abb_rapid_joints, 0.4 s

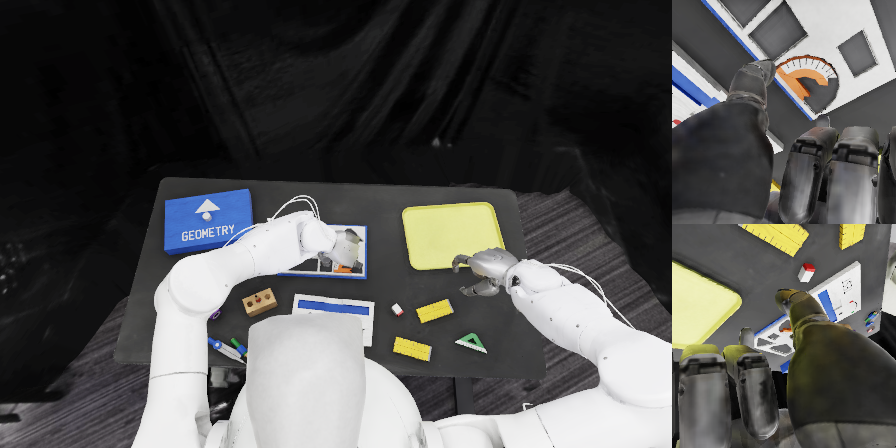R joints 150 -60 -100 100 -73 -18 21, 389 -359 154, -4 26 -96, -99 -14 0, 40, tips -48 -73 200, -47 -122 200, -22 -77 99, -3 -78 93, 16 -85 82. L joints 94 -8 -37 61 -124 -14 33, 481 -46 63, 25 4 -97, 4 -100 -3, 66, tips -57 56 200, -58 133 199, -28 75 100, -8 77 94, 9 86 86. Camera 78 -28 1154, 43 -1 -90, -1 -100 0
T_ROB_R: MoveAbsJ [149.8,-59.9,-99.9,99.8,-73.1,-18.1,21.1], vmax, fine, tool0;
T_ROB_R: g_MoveTo 39.9;
T_ROB_R: Set_thumb [-47.5,-72.6,199.9];
T_ROB_R: Set_index [-46.6,-122.1,199.7];
T_ROB_R: Set_middle [-22.3,-77.2,98.6];
T_ROB_R: Set_ring [-2.7,-78.1,93.0];
T_ROB_R: Set_little [15.9,-85.0,82.5];
T_ROB_L: MoveAbsJ [94.2,-7.5,-36.7,61.1,-123.8,-14.2,33.3], vmax, fine, tool0;
T_ROB_L: g_MoveTo 65.7;
T_ROB_L: Set_thumb [-56.6,56.0,200.4];
T_ROB_L: Set_index [-57.5,132.6,199.3];
T_ROB_L: Set_middle [-27.6,74.9,99.9];
T_ROB_L: Set_ring [-7.8,76.8,94.1];
T_ROB_L: Set_little [9.4,86.0,86.1];

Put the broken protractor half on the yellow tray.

T_ROB_R: g_MoveTo 39.7;
T_ROB_R: Set_index [-46.6,-122.1,199.8];
T_ROB_L: MoveAbsJ [94.6,-6.4,-37.1,62.2,-125.2,-15.1,33.7], vmax, fine, tool0;
T_ROB_L: g_MoveTo 68.1;
T_ROB_L: Set_thumb [-56.2,56.9,200.3];
T_ROB_L: Set_index [-57.5,132.5,199.3];
T_ROB_L: Set_ring [-7.8,76.8,94.2];
